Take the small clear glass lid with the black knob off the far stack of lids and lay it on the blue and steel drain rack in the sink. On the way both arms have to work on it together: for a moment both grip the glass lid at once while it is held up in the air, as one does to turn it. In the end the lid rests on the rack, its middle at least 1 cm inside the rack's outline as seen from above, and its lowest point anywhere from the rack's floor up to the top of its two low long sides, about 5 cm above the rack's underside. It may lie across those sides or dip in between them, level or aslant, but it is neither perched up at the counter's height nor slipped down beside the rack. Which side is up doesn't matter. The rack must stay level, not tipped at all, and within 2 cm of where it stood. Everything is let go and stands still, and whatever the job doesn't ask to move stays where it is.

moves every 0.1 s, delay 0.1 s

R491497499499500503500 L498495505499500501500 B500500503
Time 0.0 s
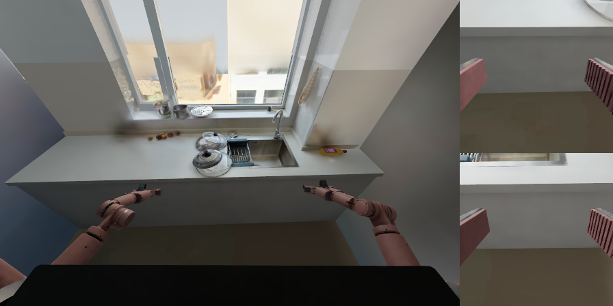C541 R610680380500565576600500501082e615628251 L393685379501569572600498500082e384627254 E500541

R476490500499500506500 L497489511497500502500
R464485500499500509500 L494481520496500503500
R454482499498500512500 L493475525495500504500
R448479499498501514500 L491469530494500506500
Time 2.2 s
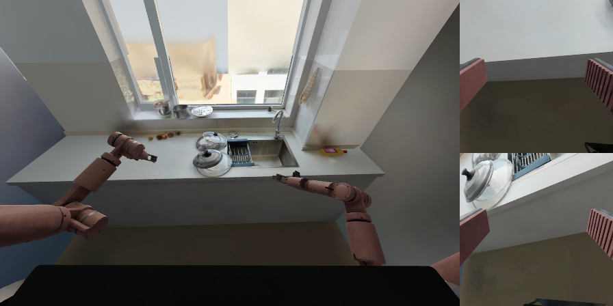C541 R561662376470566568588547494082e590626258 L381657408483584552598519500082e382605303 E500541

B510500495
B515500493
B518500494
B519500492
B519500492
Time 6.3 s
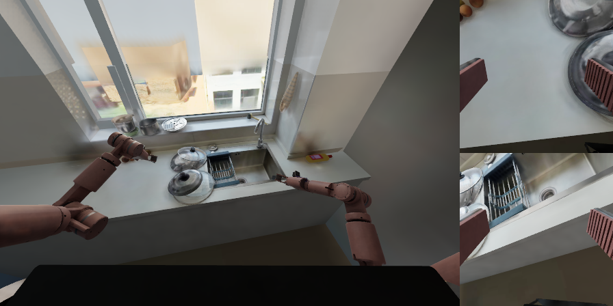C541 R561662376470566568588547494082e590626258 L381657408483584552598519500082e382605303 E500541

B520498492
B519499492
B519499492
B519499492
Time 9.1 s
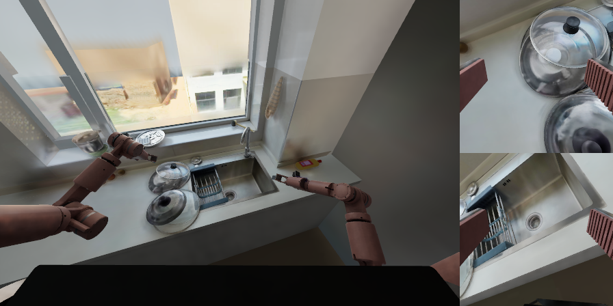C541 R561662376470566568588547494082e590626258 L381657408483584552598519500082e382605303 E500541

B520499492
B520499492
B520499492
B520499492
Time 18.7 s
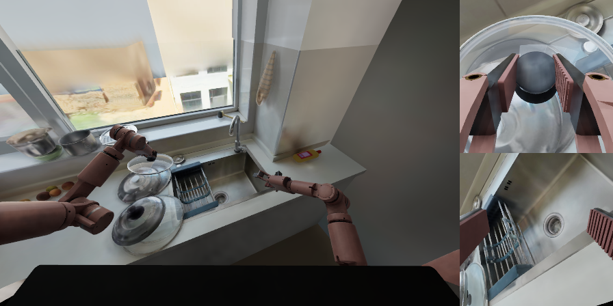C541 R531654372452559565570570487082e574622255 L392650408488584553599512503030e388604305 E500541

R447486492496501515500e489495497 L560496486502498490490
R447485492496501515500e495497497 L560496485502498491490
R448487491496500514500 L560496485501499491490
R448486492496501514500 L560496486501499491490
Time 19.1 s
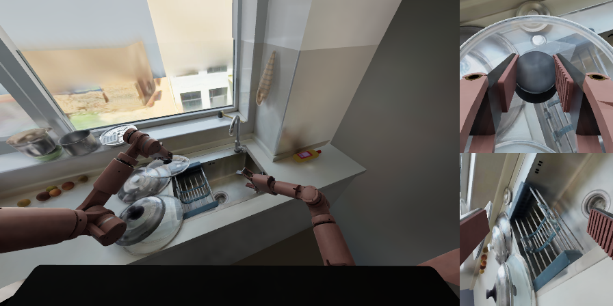C541 R508648369441551563553583482082e569619254 L418648401498584554600498506030e400608301 E500541

R449486492496501514500e494496500 L559496485502498491490
R455487492497501513500e503501503 L556497486502498491490
R462491493498500510500 L553498487501499492490
R471493495497500508500 L540498490501499494490
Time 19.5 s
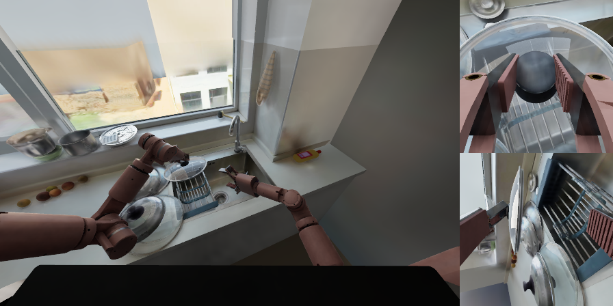C541 R488642367433541562534591477082e565617254 L441646396508582556598485509030e412610296 E500541

R479494497498500506500 L529498492501499495490
R489497499500500503500e509505506 L514499496
R497500499e511506505 L504500499
hold
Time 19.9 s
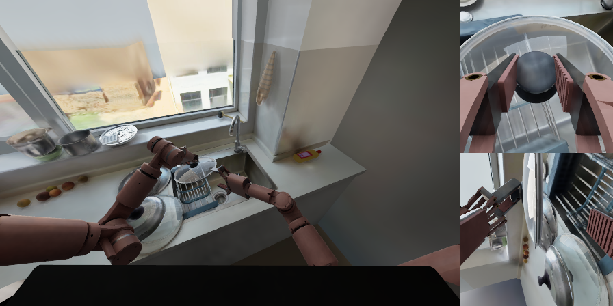C541 R480640365430537561527593475082e565617255 L452645393512581557597479510030e418610293 E500541

hold
hold
hold
R492503508500500500483
R483505515500500500483
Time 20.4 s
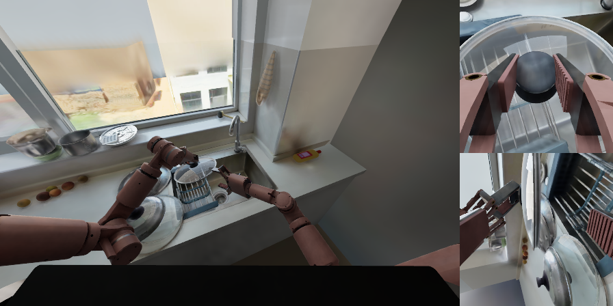C541 R480641366430537561528593475080e566617256 L452645393512581557597479510030e418610293 E500541

R481504516500500500472
R483504515500500500483e505497526
R485505512501500500478e508498526
R488506511501499499487
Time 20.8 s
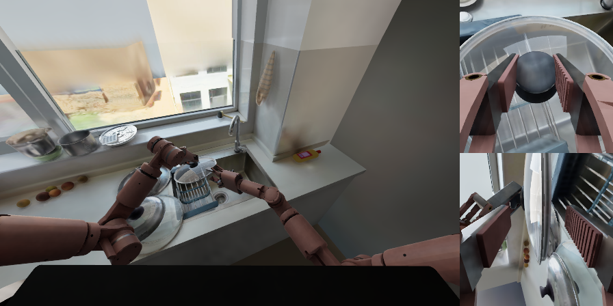C541 R472642373430537561527593475048e565615265 L452645393512581557597479510030e418610293 E500541

R492503506500499500460
R498500502500500500463
R500501500500500500475
R500500500500500500492
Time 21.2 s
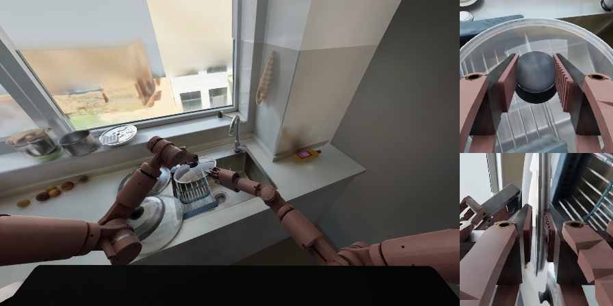C541 R470643375430537561528593475009e566614270 L452645393512581557597478511030e418610293 E500541

R500501500500500500492
R500500500500500500492
hold
hold
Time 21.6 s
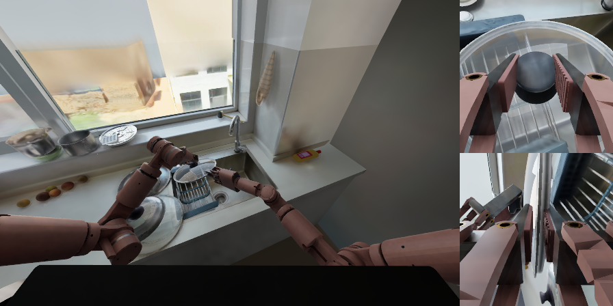C541 R470643375430537561527593475009e566614270 L452645393512581557597478511030e417610293 E500541

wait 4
R500501500500500500529
R500501500500500500529
R500500500500500500523
R500500500500500500506
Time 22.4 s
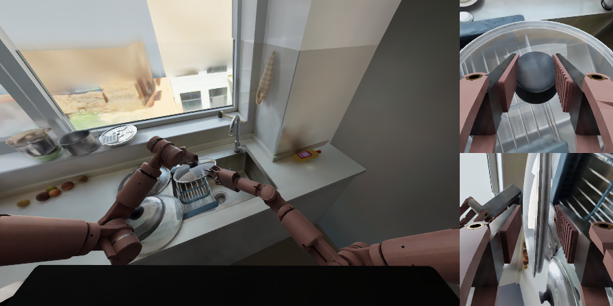C541 R470643375430537561528593475033e566614269 L452645393512581557597479510030e417610293 E500541

hold
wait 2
R508496493500500500509
R517493486500500500509
R526489479500500500520
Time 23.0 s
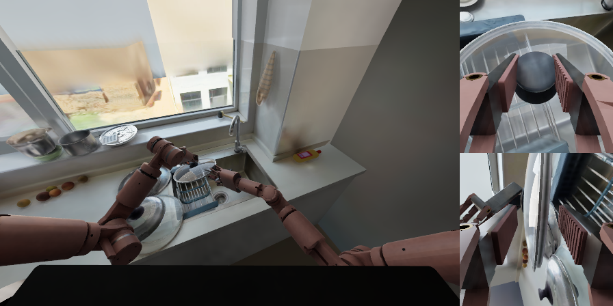C541 R472642373430537561528593476041e567615266 L452645393512581557597479510030e417610293 E500541

R532486474500500500515
R528489478500501500517 L500512500505499501490
R521492483500501500509e518510485 L500524501510498501490e486522477
R510497490500500500506e516508496 L500544498514497502490e481530460
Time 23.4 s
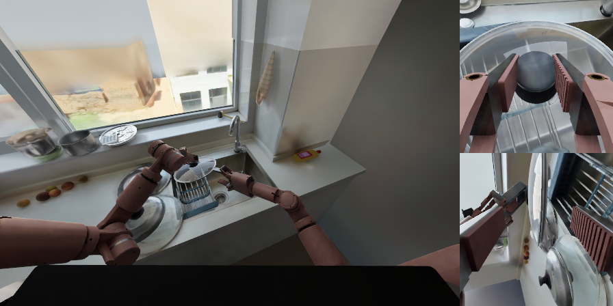C541 R483636363430537561527593475061e570619255 L452647394511577563597478510030e416613289 E500541

R503501498 L498554499520496504490
L500563495515497503490
L500568493510498503490
L498557497505499502490
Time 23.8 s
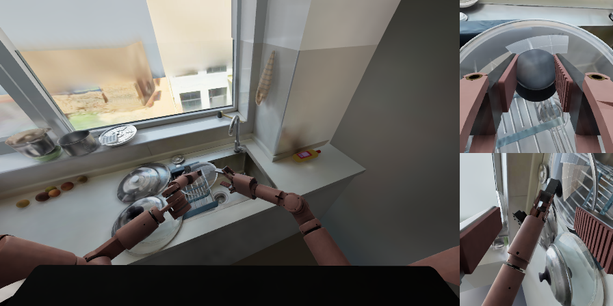C541 R485636362430537561527593475064e573621254 L452669395505559580597478510030e410623274 E500541

L500549497
Re507503505 L500534500
Re508503505 L499522501
L499518501
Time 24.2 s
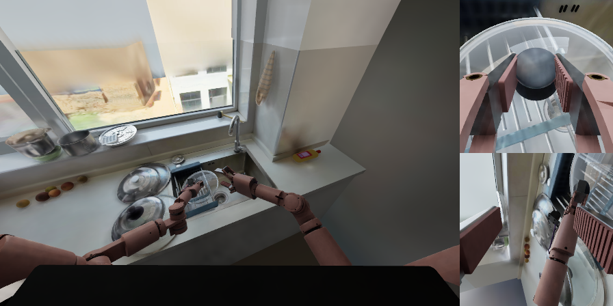C541 R485636362430537561527593475064e575621255 L452688394504558582597479510030e410623274 E500541

L500517501
L500510500
L500502501
hold
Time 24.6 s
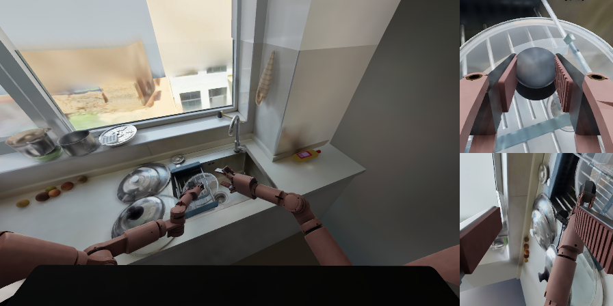C541 R485636362430537561528593476064e575621255 L452693394504558582597479511030e409622277 E500541

hold
L500501500
L500502500
L500502500
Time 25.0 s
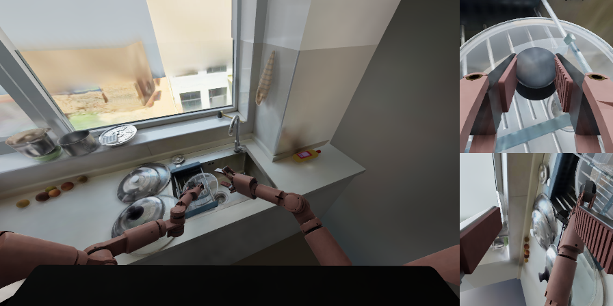C541 R485636362430537561528593476064e575621255 L452693394504558582597479510030e409621278 E500541

L500503500
L500503500
L500503500
L500503500
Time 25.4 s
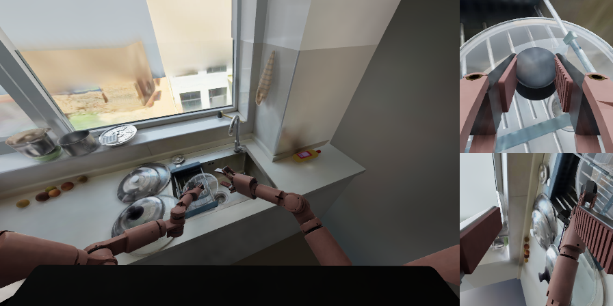C541 R485636362430537561528593476064e575621255 L452694394504558582597479510030e409621278 E500541

L500502500
L500503500
L500503500
L500503500
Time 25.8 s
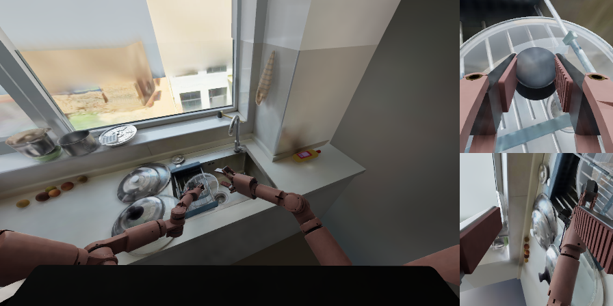C541 R485636362430537561528593476064e575621255 L452694394504557582597478511030e409621279 E500541

L500500500
L500500500
hold
hold
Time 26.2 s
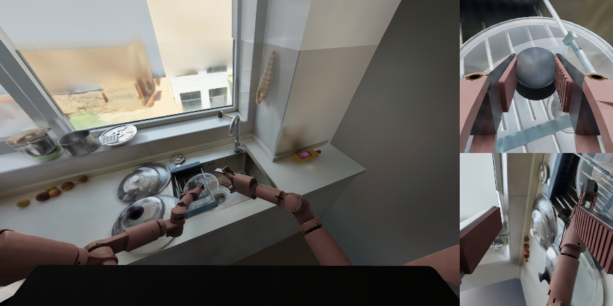C541 R485636362430537561528593476064e575622255 L452694394504557582597478510030e409621279 E500541

L500501500500500499523
L500501500500500500523
L499501500500499500521
L500500500500500499505
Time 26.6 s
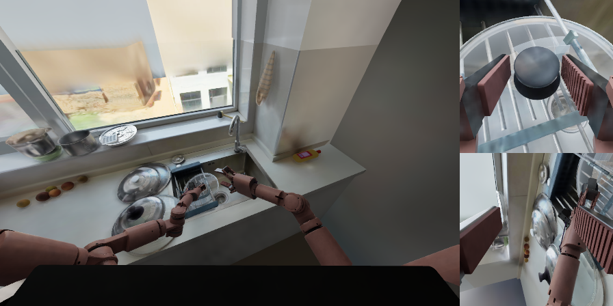C541 R485636362430537561528593476064e575622255 L452695394504557582597478510049e409621279 E500541

hold
hold
hold
L500491493500500500509
